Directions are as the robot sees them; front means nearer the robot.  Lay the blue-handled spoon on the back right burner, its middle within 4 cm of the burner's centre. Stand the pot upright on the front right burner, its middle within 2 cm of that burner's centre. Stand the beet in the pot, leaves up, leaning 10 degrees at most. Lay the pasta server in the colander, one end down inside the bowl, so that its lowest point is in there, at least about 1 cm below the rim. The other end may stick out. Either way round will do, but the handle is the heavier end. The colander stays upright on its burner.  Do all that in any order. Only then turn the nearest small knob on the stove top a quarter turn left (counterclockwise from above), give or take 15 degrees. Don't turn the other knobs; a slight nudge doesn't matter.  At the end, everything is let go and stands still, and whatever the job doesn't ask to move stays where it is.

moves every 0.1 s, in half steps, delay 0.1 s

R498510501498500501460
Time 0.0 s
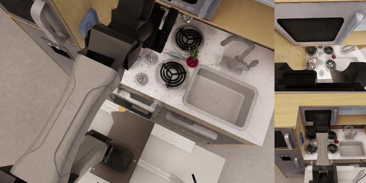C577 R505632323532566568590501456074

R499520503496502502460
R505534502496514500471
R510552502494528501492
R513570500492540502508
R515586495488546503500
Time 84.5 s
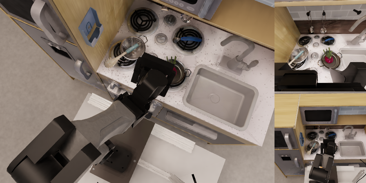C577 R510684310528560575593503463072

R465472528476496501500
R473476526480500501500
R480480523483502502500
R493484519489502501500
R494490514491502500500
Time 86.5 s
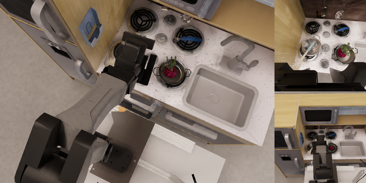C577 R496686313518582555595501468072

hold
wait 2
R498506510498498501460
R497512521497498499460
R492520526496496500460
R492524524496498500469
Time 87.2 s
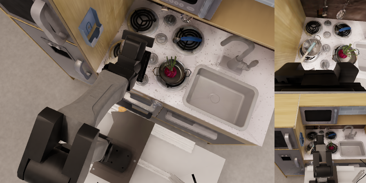C577 R495687315517583553595501469016

R492524524495498503490
R492524524495498503500
R491522527495498503506
R492520529496500500506
R492518526494500501506
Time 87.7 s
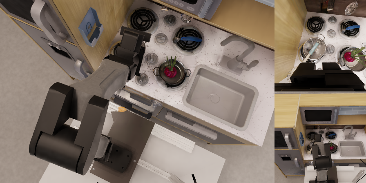C577 R492693320513587548596501472001

R494518520492500502505
R501514520494502501505
R502514517494502501505
R503510516496502502505
R503508516498500501505
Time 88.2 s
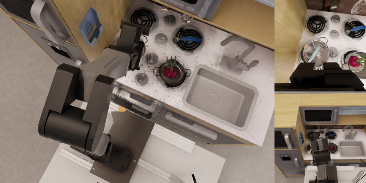C577 R492695325513588545596500472001

R503506510498500501505
R502506508498500501505
R503506510498500501505
R503504512498500501505
R504502513500500500505
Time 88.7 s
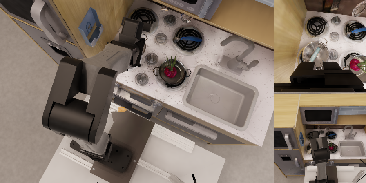C577 R493695328513588545596500472001

R503502510500500500505
R501502506500500500505
R501504502498500501505
R499504498498500501505
R499506498498500501505
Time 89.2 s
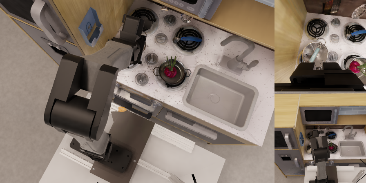C577 R494695329513588546596500472001

R499506498498500501505
R498506496498500501505
R499504498500500500505
R499502498500500500505
R499502498500500500505
R499502498500500500505
R499502498500500500505
R504490503504500500505
R510478506509498500505
R518474491501500502505
R526472476495500503505
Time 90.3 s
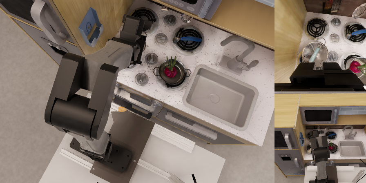C577 R494695328513589544596501471001

R532476465488502503505
R535478472490500503505
R530480479492500502505
R525486483492498502505
R521492483492498502505
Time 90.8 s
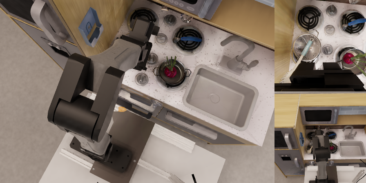C577 R498695320511594531595500468001

R517494489496498502505
R513498489495498503505
R509500487493498503505
R510502484493498503505
R511500486493498503505
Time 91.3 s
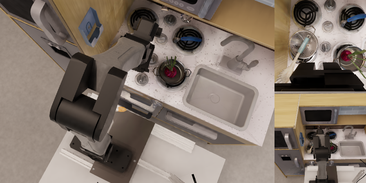C577 R499695316509596526595500468001

R512500483493500503505
R511498490495498504505
R510498497499498503505
R508496503501498502505
R505496502501498502505
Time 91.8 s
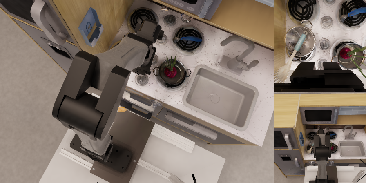C577 R500695314508597522595500468001

R505496502501498502505
R505498502501498502505
R505498502501498502505
R503498501501498502505
R500498500501500502505
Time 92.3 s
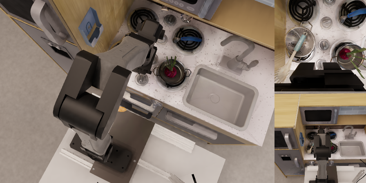C577 R501695314507597523595500468001

R500500500500500500505
R500500500500500500505
R500500500500500500505
R497506495500500500521
R497512488498500501521
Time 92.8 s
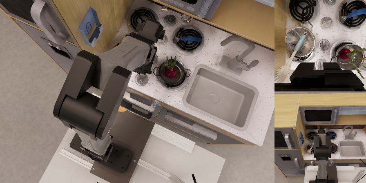C577 R501695315507597523595501469013

R499520485496500500509
R503526483
R502526481
R503524479
R501526479
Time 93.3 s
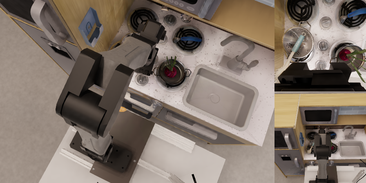C577 R502696315507597523595500469022

R500530478494500501500
R496532478493500503500
R492532479493500503500
R493528481493500503500
R491522482
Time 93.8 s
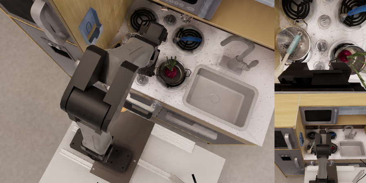C577 R503699314507597522595500469022

R492516484
R493512486
R493512486
R493512486
R493512486
R494508487
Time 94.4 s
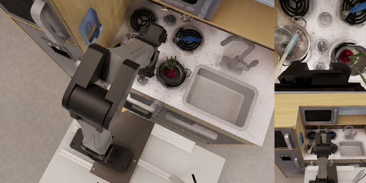C577 R503701313506598520595501469022

R497504495
hold
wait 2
R499500498500500500495
R500500500500500500495
R500500500500500500491
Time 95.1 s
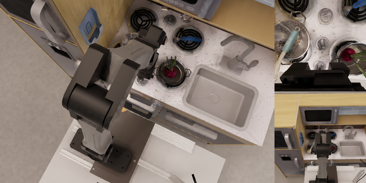C577 R502701312506598519595501469015

R500500500502500499493
R500500500502500499494
R502500499499500498495
R502500499499500498495
R504500498501500497495
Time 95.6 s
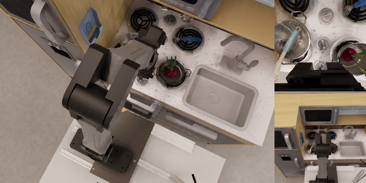C577 R502701312505598520595502469007

R504500500501500497505
hold
hold
hold
R501500493497486499500
R499500489496472500500
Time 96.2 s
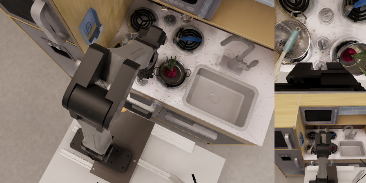C577 R502701312505598520595502470007

R496500491496458500500
R490500494497450499500
R499492507500450496500
R506486517502454495500
R511482523504462494500
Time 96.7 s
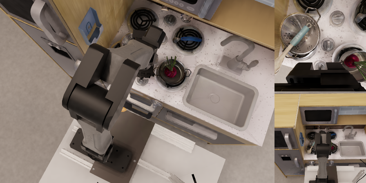C577 R502701312499598521600502494007

R510482522504460494500
R510484520504456494500
R511484519504450494500
R511486519503448492500
R511486519503448492500
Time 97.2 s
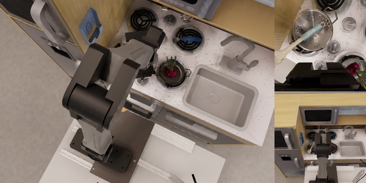C577 R502701312493598521598503519007

R511486517503448492500
R511486517503448492500
R510486515503448492500
R509488514501446493500
R508492512501446493500
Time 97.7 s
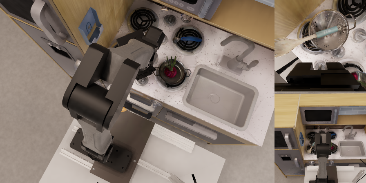C577 R502701312487597519588502547007

R508492512501446493500
R510492511501446493500
R508494507499446494500
R507496505499448494500
R507494505499448494500
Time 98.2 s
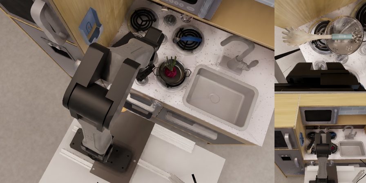C577 R502701312482597516569501572007

R508494503497448493500
R505498502497448493500
R504500500495448494500
R505500502497448495500
R507500505499446494500
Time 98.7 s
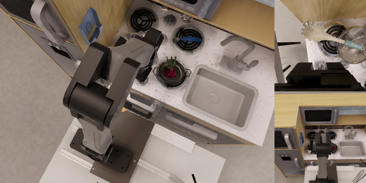C577 R502701312479597510544500590007

R507498505499460494500
R507498505499476494500
R507498505497486495500
R506498504497492495500
R506498504497494495500
